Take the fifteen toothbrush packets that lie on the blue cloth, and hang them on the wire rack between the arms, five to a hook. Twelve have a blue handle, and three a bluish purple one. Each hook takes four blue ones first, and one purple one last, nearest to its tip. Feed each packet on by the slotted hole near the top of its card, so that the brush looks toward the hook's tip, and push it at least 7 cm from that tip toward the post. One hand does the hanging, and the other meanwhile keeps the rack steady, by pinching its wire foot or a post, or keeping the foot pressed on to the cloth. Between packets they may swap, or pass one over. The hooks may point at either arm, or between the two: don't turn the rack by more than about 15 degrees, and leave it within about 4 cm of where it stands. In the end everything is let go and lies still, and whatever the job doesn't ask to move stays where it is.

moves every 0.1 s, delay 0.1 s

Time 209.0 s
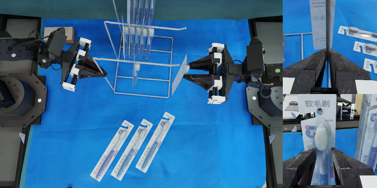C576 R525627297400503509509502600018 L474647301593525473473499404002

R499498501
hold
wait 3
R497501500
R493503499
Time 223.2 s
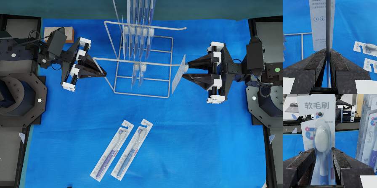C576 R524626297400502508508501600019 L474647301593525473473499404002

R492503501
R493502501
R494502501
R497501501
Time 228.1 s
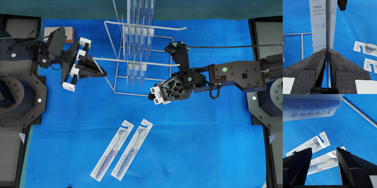C576 R507660285440580496576558530032 L474647301593525473473499404002

R502515453488520475500
R501512450492523476500
R498510452494525477500
R491508461495527478500
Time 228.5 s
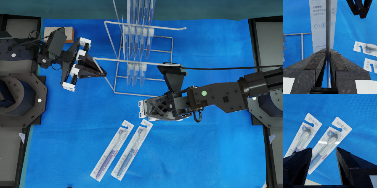C576 R507665270467594500594533495032 L474647301593525473473499404002

R486508469495528478500
R484512477495528478500
R485517480495528478500
R491528485497519484500
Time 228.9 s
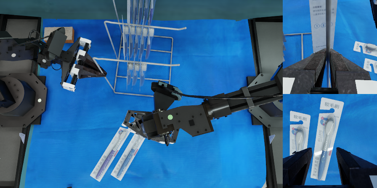C576 R501670261494600501590506458032 L474647301593525473473499404002

R496536490498511490500
R499530494499504496500
R500521496
R501509497
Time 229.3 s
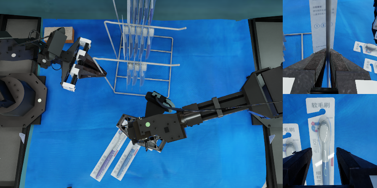C576 R499681259501600500586499449032 L474647301593525473473499404002

R503503498
R505501498
R505501498
R505501498
R505501498
R504500499
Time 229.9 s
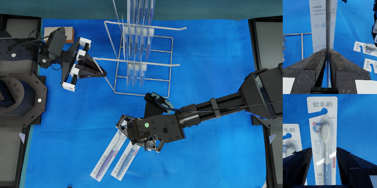C576 R499682259502600500586499449032 L474647301593525473473499404002

R503499499
R502498499
R501498498
R500497498
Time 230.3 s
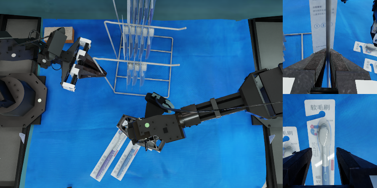C576 R500683259503600501586498449032 L474647301593525473473499404002

R500497498
R500497499
R499497500
R499497500
R499497500
R499498500
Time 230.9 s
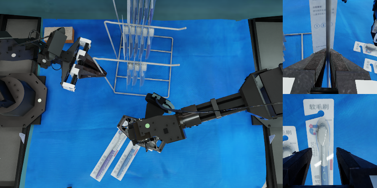C576 R500683259503600501586498449032 L474647301593525473473499404002

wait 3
R497505496499501501500
R494511490499500503500
R495516491
R498521493
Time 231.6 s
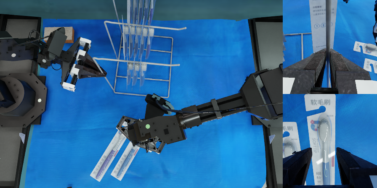C576 R498683256498600499586501449032 L474647301593525473473499404002

R501522498
R502521501
R503518501
R503517501
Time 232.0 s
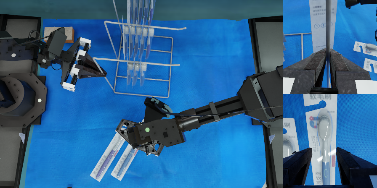C576 R498686256498600499586502449032 L474647301593525473473499404002

R503515501
R503513501
R503512501
R503512501
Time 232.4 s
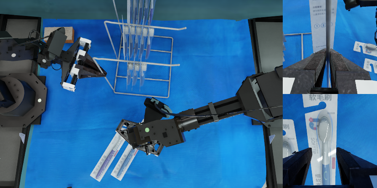C576 R498687256498600499586502449032 L474647301593525473473499404002

R503511501
R503508501
R502505501
R501503500
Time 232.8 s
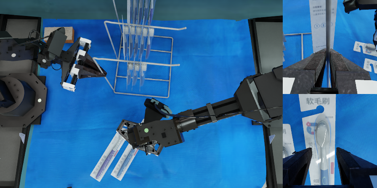C576 R499689256499600499586500449032 L474647301593525473473499404002

hold
hold
R500502501500500498500
R500504501501500497500
